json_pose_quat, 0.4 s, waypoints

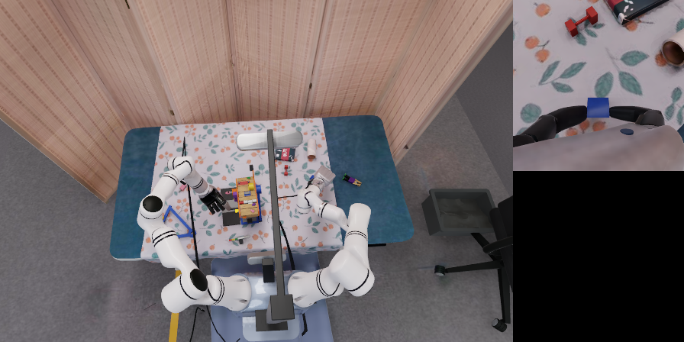R 507 -262 64, 34 36 -87, 73 -68 1, 23, tips -7 98 118, -21 117 147, -26 82 95, -39 82 75, -56 86 66. L 334 135 178, -43 -89 -14, 30 1 -96, 7, tips 12 97 107, 37 114 136, 39 81 90, 54 82 79, 65 87 60. Camera -110 31 1359, 46 -1 -89, -7 -100 -2
{"right": {"position": [0.507, -0.262, 0.064], "rotation": [0.098, -0.886, -0.387, -0.237], "gripper": 0.023, "thumb": [-0.007, 0.098, 0.118], "index": [-0.021, 0.117, 0.147], "middle": [-0.026, 0.082, 0.095], "ring": [-0.039, 0.082, 0.075], "little": [-0.056, 0.086, 0.066]}, "left": {"position": [0.334, 0.135, 0.178], "rotation": [0.059, -0.263, -0.707, 0.654], "gripper": 0.007, "thumb": [0.012, 0.097, 0.107], "index": [0.037, 0.114, 0.136], "middle": [0.039, 0.081, 0.090], "ring": [0.054, 0.082, 0.079], "little": [0.065, 0.087, 0.060]}}

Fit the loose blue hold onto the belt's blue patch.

{"right": {"position": [0.492, -0.236, 0.099], "rotation": [0.119, -0.812, -0.525, -0.223], "gripper": 0.000}, "left": {"position": [0.333, 0.136, 0.166], "rotation": [0.026, -0.297, -0.711, 0.637], "gripper": 0.000, "thumb": [0.013, 0.097, 0.108], "index": [0.037, 0.113, 0.136]}}
